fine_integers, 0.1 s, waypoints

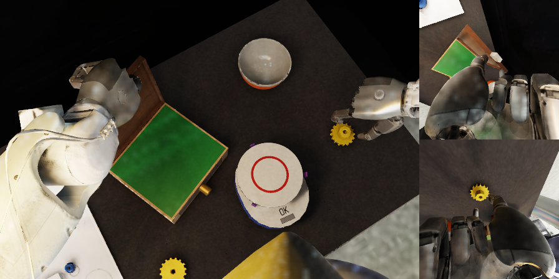R 328 -404 58, -2 9 -100, -94 -34 -1, 43, tips -47 -67 197, -44 -121 200, -22 -78 99, -2 -81 93, 16 -87 81. L 561 39 289, 60 17 -78, 43 -89 14, 48, tips -48 68 193, -46 129 199, -20 79 100, 0 81 94, 18 85 83. Camera 222 31 955, 26 -15 -95, -50 -86 0
32838,-40395,5840,-25217,17630,1141,4280,-4668,-6749,19697,-4351,-12060,20022,-2181,-7788,9921,-156,-8078,9296,1635,-8719,8111,56068,3904,28924,-28585,-7309,-10369,4789,-4834,6764,19274,-4632,12868,19871,-1963,7856,10014,-11,8076,9377,1820,8507,8275

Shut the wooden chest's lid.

32864,-40372,5753,-25223,17637,1142,4508,-4661,-6784,19692,-4321,-11990,20007,-2174,-7780,9930,-156,-8078,9296,1630,-8726,8105,56233,4083,29252,-28453,-7229,-10524,4997,-4804,6836,19263,-4626,12855,19869,-1963,7856,10014,-11,8076,9378,1820,8508,8275
